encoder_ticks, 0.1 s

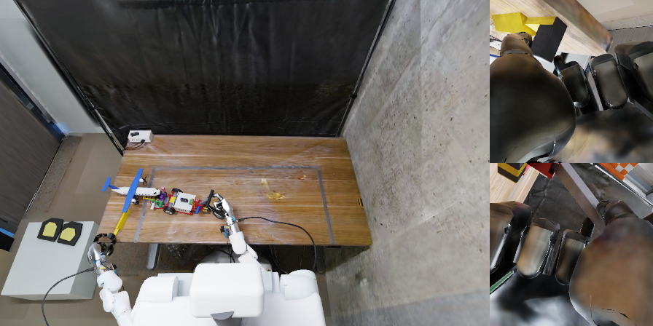R joints -64 -1 -29 -76 -16 34 -23, 472 135 149, 31 94 12, -95 31 6, 11, tips -24 -151 235, -24 -171 237, -7 -144 142, 13 -146 138, 32 -150 128. L joints 89 5 -43 -92 21 -12 2, 324 635 37, 81 -17 -57, 21 98 1, 37, tips -34 146 233, -35 191 233, -12 152 144, 5 158 133, 24 162 123. Camera -106 -29 1373, 55 -2 -83, -2 -100 2
1324,2033,1713,1185,1867,2436,1786,11,-24,-151,235,-24,-171,237,-7,-144,142,13,-146,138,32,-150,128,3060,2109,1553,998,2286,1907,2076,37,-34,146,233,-35,191,233,-12,152,144,5,158,133,24,162,123

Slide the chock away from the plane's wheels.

1324,2033,1713,1185,1867,2436,1786,0,-24,-150,235,-24,-171,237,-7,-144,142,13,-146,138,32,-150,128,3068,2106,1549,979,2281,1916,2067,39,-34,146,233,-35,191,233,-12,152,144,5,158,133,24,162,123
